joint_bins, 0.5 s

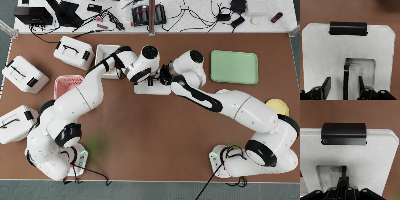R joints 16 11 24 -111 19 135 117, 480 -60 286, -1 41 -91, -100 -2 0, 8. L joints -36 33 -18 -73 9 105 -144, 478 -4 283, -1 0 -100, 100 2 -1, 51. Camera 142 -3 1302, 19 0 -98, 1 -100 0

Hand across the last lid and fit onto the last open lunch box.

128 129 128 129 128 128 129 0 128 128 128 128 128 128 128 145
